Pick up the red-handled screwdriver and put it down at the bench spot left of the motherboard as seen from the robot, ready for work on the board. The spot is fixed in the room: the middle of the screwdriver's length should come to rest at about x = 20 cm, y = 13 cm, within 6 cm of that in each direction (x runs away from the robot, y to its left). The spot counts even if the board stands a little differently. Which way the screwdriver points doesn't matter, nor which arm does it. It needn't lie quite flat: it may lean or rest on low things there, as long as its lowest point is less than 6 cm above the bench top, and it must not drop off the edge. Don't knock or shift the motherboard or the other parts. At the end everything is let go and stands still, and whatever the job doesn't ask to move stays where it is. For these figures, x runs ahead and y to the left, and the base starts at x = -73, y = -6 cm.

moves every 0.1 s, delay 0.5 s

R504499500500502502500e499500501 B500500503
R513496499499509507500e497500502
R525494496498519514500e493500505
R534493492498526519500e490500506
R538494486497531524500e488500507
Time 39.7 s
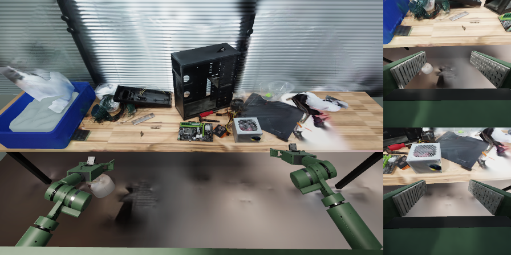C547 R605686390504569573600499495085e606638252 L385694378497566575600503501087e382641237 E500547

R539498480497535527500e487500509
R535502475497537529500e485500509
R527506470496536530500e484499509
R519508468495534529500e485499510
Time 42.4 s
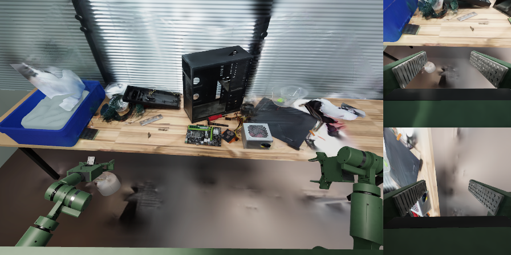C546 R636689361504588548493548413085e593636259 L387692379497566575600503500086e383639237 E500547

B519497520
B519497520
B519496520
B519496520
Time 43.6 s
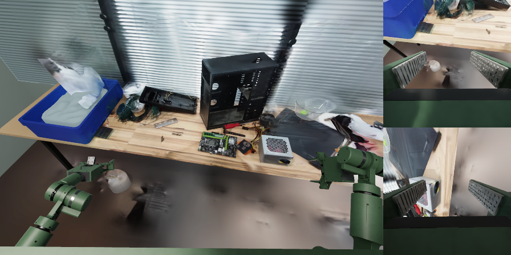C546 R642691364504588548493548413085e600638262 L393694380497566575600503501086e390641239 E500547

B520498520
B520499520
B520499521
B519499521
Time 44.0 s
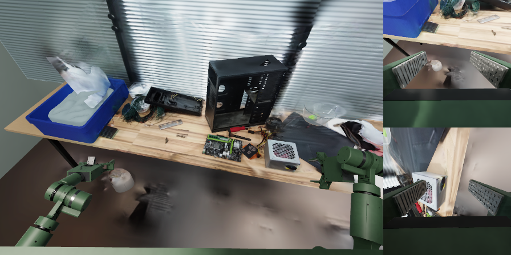C546 R639693362504588548493548413085e596640260 L390696380497566575600503500086e386643239 E500547

B519498521
B519498520
B519498520
B520499520
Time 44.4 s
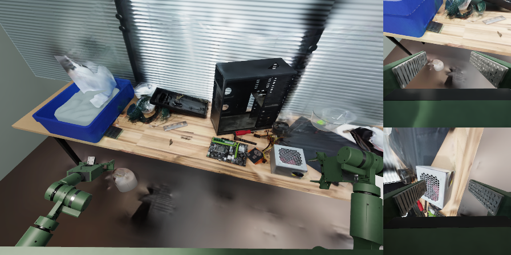C546 R639693364504588548493548413085e597639262 L390696380497566575600503501086e387643239 E500547

B520499520
B520499520
B519499520
B519498520
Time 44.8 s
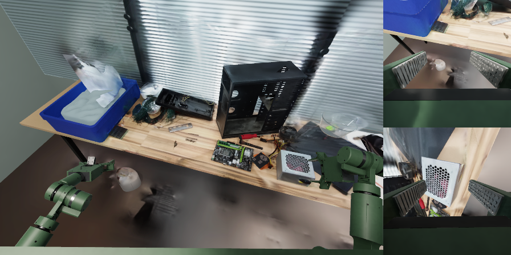C546 R634692364504588548494548413085e593638262 L385694379496566575600503502086e383641238 E500547

B519498520
B519498520
B520499520
B520499520
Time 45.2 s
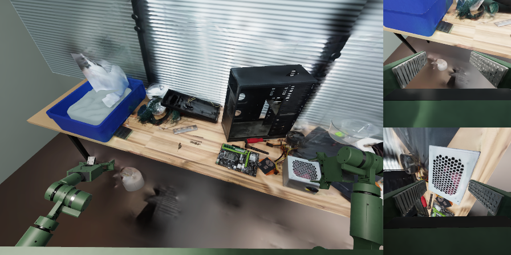C546 R640689365503588548494548413085e600636263 L391692378496566575600503502086e390639237 E500547

B520499520
B520498521
B519498521
B519498521
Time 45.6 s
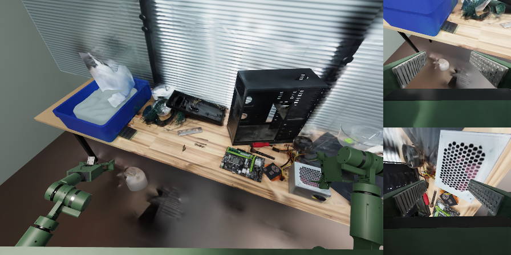C546 R638690366504588548493548413085e597636263 L389693381497566575600503501086e387640240 E500547

B519499520
B519499520
B520499520
B520498520
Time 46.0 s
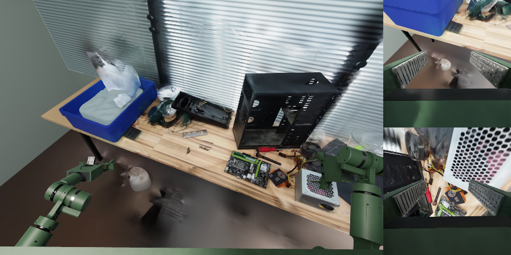C547 R638693362504588548494548413085e597639260 L389696376496566575600503502086e387643235 E500547

B520498520
B520498520
B520498520
B520498520
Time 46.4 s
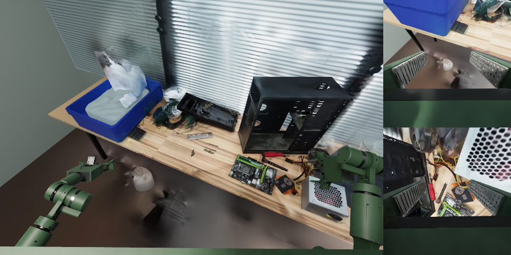C546 R642691365504588548493548413085e601638262 L393694380497566575600503501086e391641239 E500547

B519498520
B514499515
B509500510
B505500505
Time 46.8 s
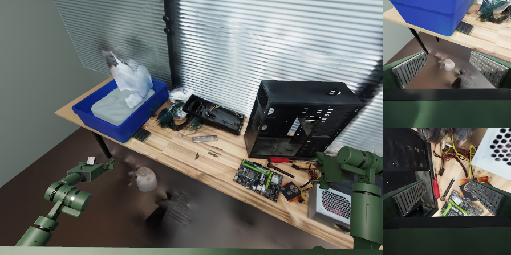C547 R637694362504588548492548413085e595640260 L389697380498566575600503500086e384644239 E500547

hold
hold
hold
hold
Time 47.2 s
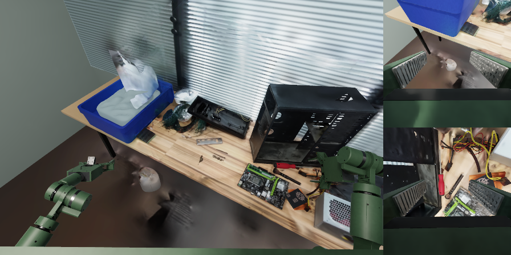C546 R640692364504588548494548413085e599638261 L391694379497566575600503502086e389641237 E500547

R499504504500499500460
R499509508500499500460
R499510510500500500463
R499509510500500500482
R499509510
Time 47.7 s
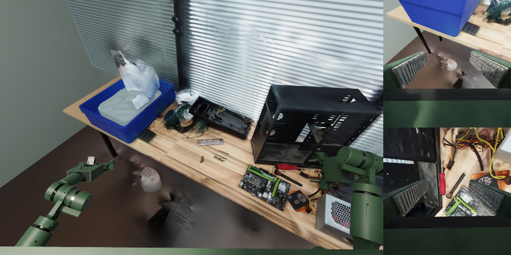C546 R640692360504588548494548413085e599638258 L391694375497566575600503502086e388641234 E500547

R500509509500500500505
R500506506
R500507506
R500509508
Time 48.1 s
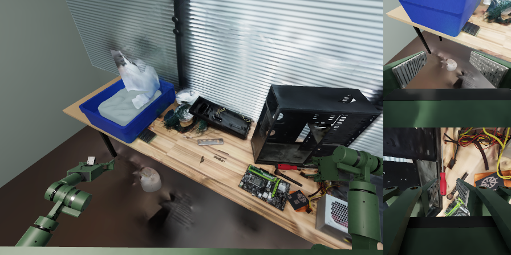C546 R639695364503588548494548413035e599637259 L391694375497566575600503502086e388641234 E500547

R500510509
R499510509
R499510509
R500511509
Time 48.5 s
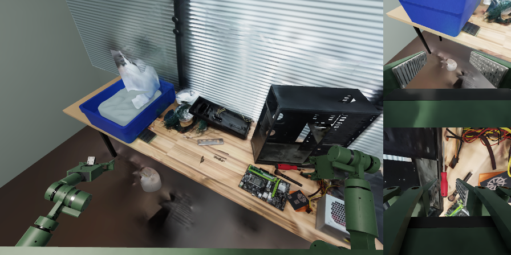C546 R639699367503588548494548413037e600637261 L391694375497566575600503502086e388641234 E500547

R500507506500499500500
R500507505
R500510507
R500511507
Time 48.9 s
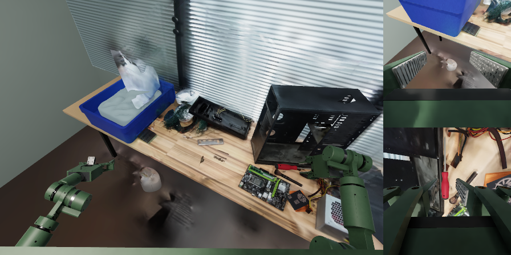C546 R639703371503588548494548413037e601636263 L391694375497566575600503502086e388641234 E500547

R501511507
R501510507
R500509506
R500508506
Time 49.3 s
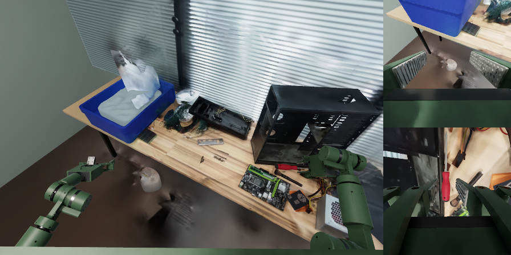C546 R639707374503588548495548413037e602635265 L391694375497566575600503502086e388641234 E500547

R500507505
R501507504
R501506503
R500505503
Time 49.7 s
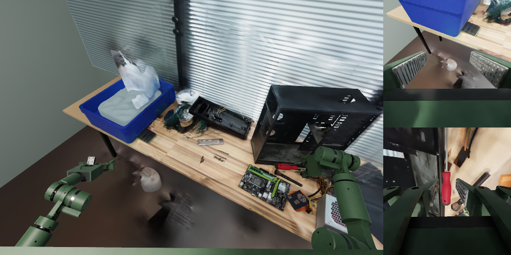C546 R639712377503588548495548413037e603634267 L391694375497566575600503502086e388641234 E500547

R500505503
R500505503
R501504503
R501504502
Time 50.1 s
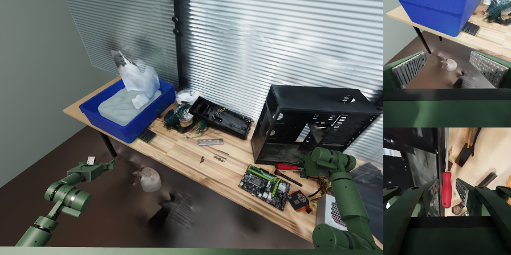C546 R639714378503588548495548413037e604633269 L391694375497566575600503502086e388641234 E500547

R500503502
R500503502
R500503502
R500503501
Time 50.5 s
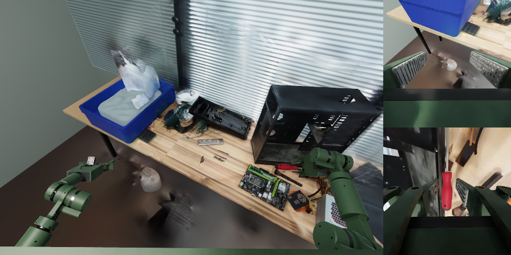C546 R639717380503588548495548413037e604633270 L391694375497566575600503502086e388641234 E500547

R501502501
R501502501
R500502501
R500502501
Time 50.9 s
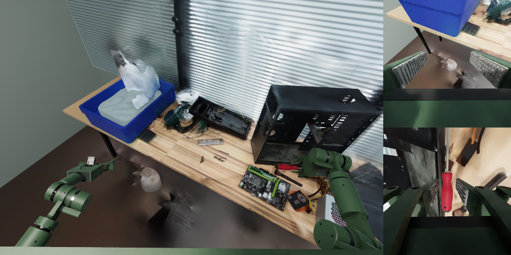C546 R639718381503588548495548413037e605632271 L391694375497566575600503502086e388641234 E500547

R500502502
R500502502
hold
R501501501
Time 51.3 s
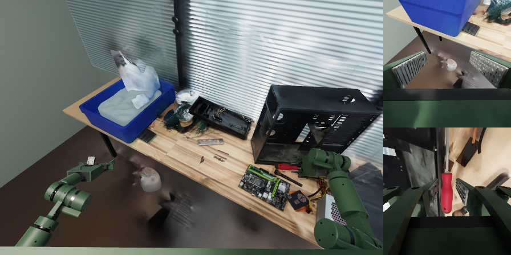C546 R639719381503588548495548413037e605632271 L391694375497566575600503502086e388641234 E500547

R501502501
R500502501
R500502501
hold
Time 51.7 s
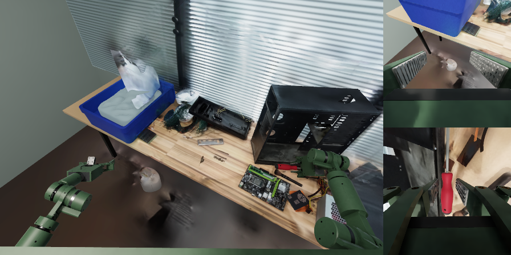C546 R639720382503588548495548413037e606631272 L391694375497566575600503502086e388641234 E500547

hold
hold
hold
R500500501500500500462
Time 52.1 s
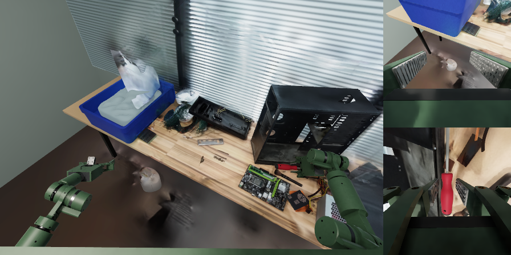C546 R639721382503588548495548413037e606631272 L391694375497566575600503502086e388641234 E500547

R500501501500500500462
R500501500500500500473
R500501500500500500474
R500494497500500500474
R499487493500500500474
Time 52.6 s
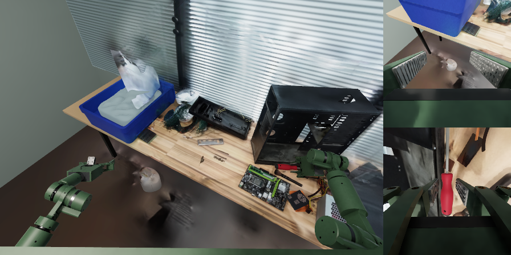C546 R639721382503588548495548413027e606631273 L391694375497566575600503502086e388641234 E500547

R497475485
R496465478
R494465474
R493466472
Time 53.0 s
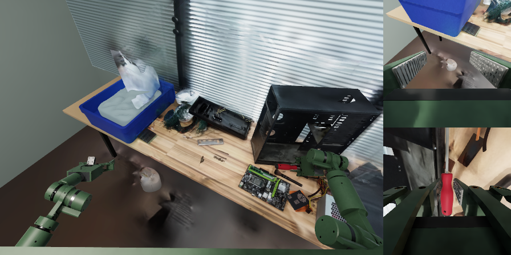C546 R639720382503588548495548413026e605632271 L391694375497566575600503502086e388641234 E500547

R491468471
R490468470
R490469470
R489470469
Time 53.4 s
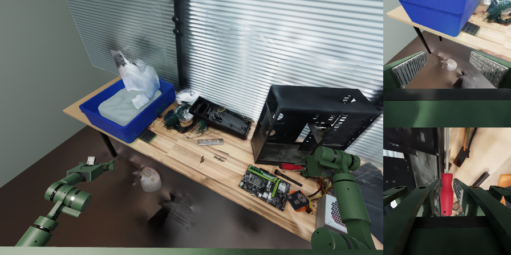C546 R638707373503588548495548413026e601635265 L391694375497566575600503502086e388641234 E500547

R493484483
R498497497
hold
hold
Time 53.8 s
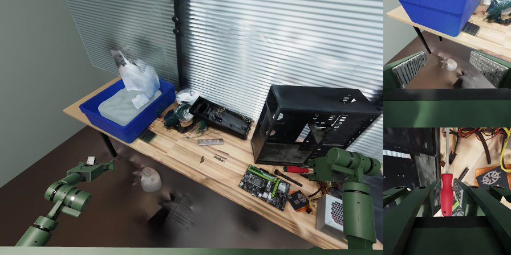C546 R635694361503588548495548413026e596638257 L391694375497566575600503502086e388641234 E500547

R493504503499499500490e496499501
R472515512498496500490e486497504
R444526521498493501490e473494506
R417533526498489501490e464491507
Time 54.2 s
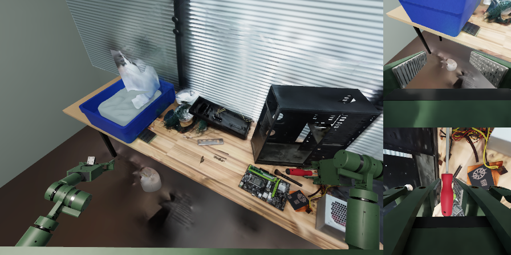C546 R632689355503588548495548413026e592638254 L391694375497566575600503502086e388641234 E500547

R397533527498485501490e459487507
R383527525499483501490e457484507
R380518519501482500490e458482505
R387509512502482500490e463482502
R408503506503485501490e472485501
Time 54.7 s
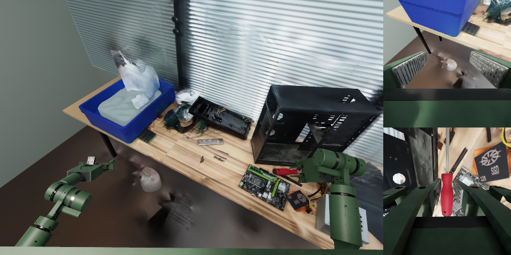C546 R615697362499589546502546411026e585636256 L391694375497566575600503502086e388641234 E500547

R444500502502491500490e483491499
R479500500500496500490e494496500
R496499501
hold
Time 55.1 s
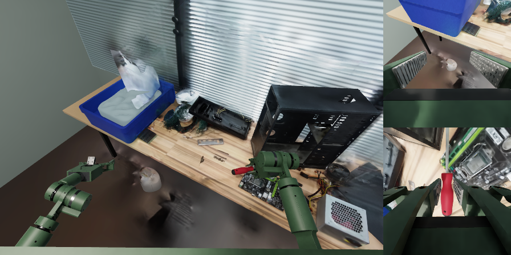C546 R561708372486589544527546416026e568630258 L391694375497566575600503502086e388641234 E500547

hold
hold
R500504504
R499508509
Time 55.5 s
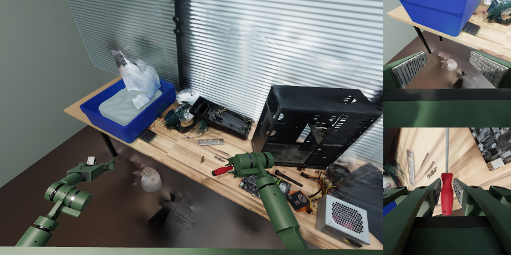C546 R547708372482588544533548419026e562626259 L391694375497566575600503502086e388641234 E500547

R499508510
R499508509e512503508
R499507508e514503507
R501507507501501499490
R500505507
R499506504
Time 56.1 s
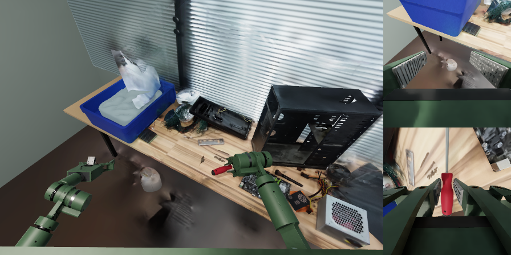C546 R547710375482588544534548419026e564626261 L391694375497566575600503502086e388641234 E500547

R500506504
R500506503e510502505
R500505502e510502505
R501505502
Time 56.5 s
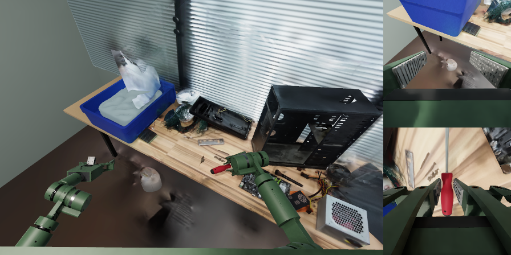C546 R546713378482587545533548419026e568627264 L391694375497566575600503502086e388641234 E500547

R500504502
R500504502
R500504502
R500503502
